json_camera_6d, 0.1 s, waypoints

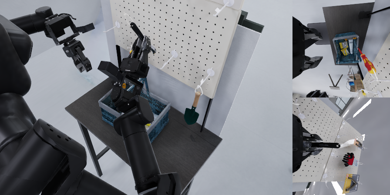R -9 -191 794, 31 -94 12, 75 16 -64, 19. L -263 -121 1011, 40 82 40, 63 6 -77, 61. Camera 1013, 0 -66 -75
{"right": {"position": [-0.009, -0.191, 0.794], "rotation": [-0.582, -0.291, -0.759, 0.751, 0.163, -0.639], "gripper": 0.019}, "left": {"position": [-0.263, -0.121, 1.011], "rotation": [0.663, -0.563, 0.493, 0.631, 0.065, -0.773], "gripper": 0.061}}

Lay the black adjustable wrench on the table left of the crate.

{"right": {"position": [-0.024, -0.171, 0.810], "rotation": [-0.683, -0.204, -0.702, 0.706, 0.062, -0.705], "gripper": 0.000}, "left": {"position": [-0.264, -0.122, 1.012], "rotation": [0.661, -0.563, 0.496, 0.634, 0.066, -0.771], "gripper": 0.060}}
